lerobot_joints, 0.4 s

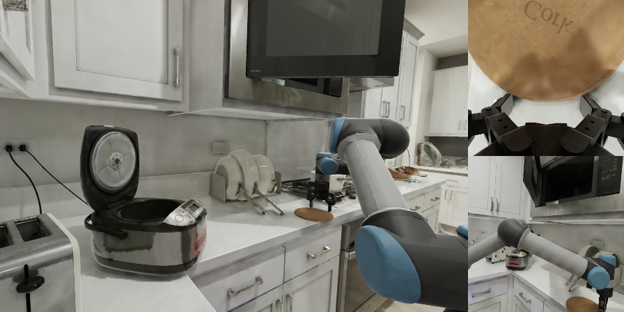R joints -227 -32 54 -112 -90 -152, 658 -514 7, 0 0 -100, 97 25 0, 85. Camera -21 568 393, 80 -59 -9, -59 -81 3
{"j1.pos": -227.3, "j2.pos": -31.9, "j3.pos": 53.7, "j4.pos": -111.8, "j5.pos": -89.8, "j6.pos": -151.6, "grip.pos": 100}

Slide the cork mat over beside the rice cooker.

{"j1.pos": -224.6, "j2.pos": -41.4, "j3.pos": 71.8, "j4.pos": -120.5, "j5.pos": -89.8, "j6.pos": -148.7, "grip.pos": 100}
